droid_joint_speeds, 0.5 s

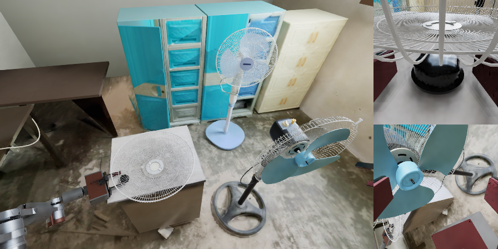R joints 62 -28 -56 -97 94 57 28, 387 -642 312, 67 30 -68, -44 -59 -68, 84. L joints -111 -74 156 -4 1 -79 -26, 538 360 19, 50 -84 -21, -86 -51 0, 68. Torso joints 77. Base. Camera 62 3 892, 71 0 -70, 0 -100 0

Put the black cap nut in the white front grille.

[-0.01, 0.01, 0.03, -0.01, 0.00, 0.01, 0.02, 0.00, 0.00, 0.00, 0.00, -0.02, 0.00, -0.01, 0.01, 0.96, -0.011, 0.000, 0.000, 0.000]
